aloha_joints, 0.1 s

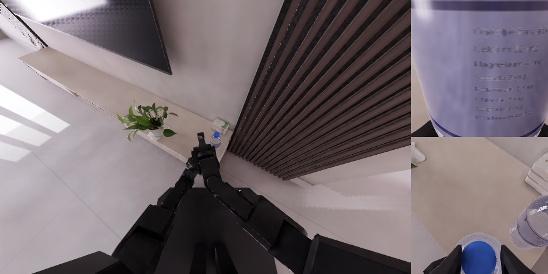R joints -1 0 51 -95 3 -37 47, 459 46 195, 74 19 -65, 25 -97 0, 33. L joints -4 -1 -16 54 -8 -10 36, 461 48 54, 87 -48 -9, -48 -88 1, 59. Torso joints 207. Base. Camera 220 24 713, 50 0 -87, 0 -100 0
[-0.078, -0.015, -0.277, 0.946, -0.145, -0.168, 0.627, 0.59, -0.015, 0.008, 0.897, -1.665, 0.052, -0.647, 0.824, 0.33, 0.207, 0.000, 0.000, 0.000]

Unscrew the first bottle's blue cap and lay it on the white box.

[-0.076, -0.016, -0.277, 0.940, -0.145, -0.166, 0.630, 0.18, -0.014, 0.003, 0.902, -1.661, 0.055, -0.650, 0.824, 0.00, 0.207, 0.000, 0.000, 0.001]
